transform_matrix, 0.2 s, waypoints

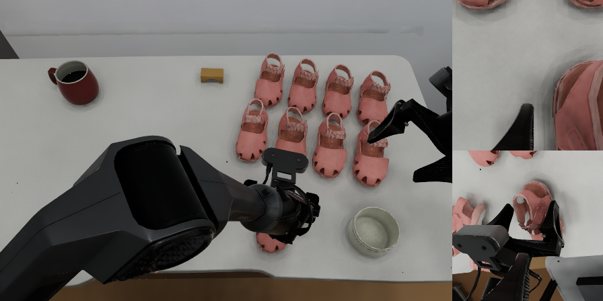R 269 -256 226, 10 47 -88, -45 -76 -46, 96. L 279 -89 47, 48 -13 -87, -27 -96 0, 90. Camera -8 24 712, 52 -1 -86, -3 -100 0
right matrix: 0.885 -0.453 0.102 0.269 -0.445 -0.765 0.465 -0.256 -0.133 -0.458 -0.879 0.226; gripper: 0.096
left matrix: 0.836 -0.267 0.479 0.279 -0.231 -0.964 -0.133 -0.089 0.497 0.000 -0.868 0.047; gripper: 0.090

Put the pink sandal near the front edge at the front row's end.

right matrix: 0.886 -0.452 0.102 0.270 -0.444 -0.766 0.465 -0.256 -0.132 -0.457 -0.880 0.226; gripper: 0.097
left matrix: 0.838 -0.259 0.481 0.282 -0.224 -0.966 -0.129 -0.092 0.498 0.000 -0.867 0.043; gripper: 0.048
